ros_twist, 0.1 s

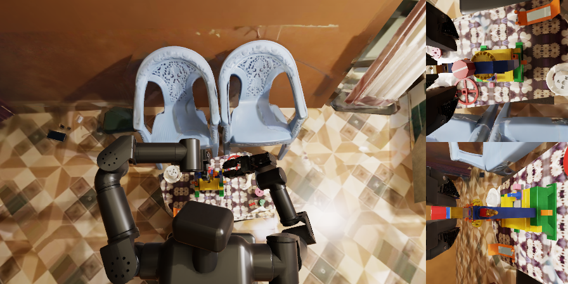R 404 -71 279, -3 80 -60, -100 -4 0, 18. L 397 16 320, 9 -16 -98, 100 0 9, 56. Camera 35 -27 1405, 43 2 -90, 2 -100 -1

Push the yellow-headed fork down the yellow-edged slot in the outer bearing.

right_twist: {linear: {x: 0.003, y: -0.001, z: -0.028}, angular: {x: 0.00, y: 0.00, z: 0.00}}
right_gripper: {position: 0.011}
left_twist: {linear: {x: 0.000, y: 0.000, z: 0.000}, angular: {x: 0.00, y: 0.00, z: 0.00}}
left_gripper: {position: 0.056}
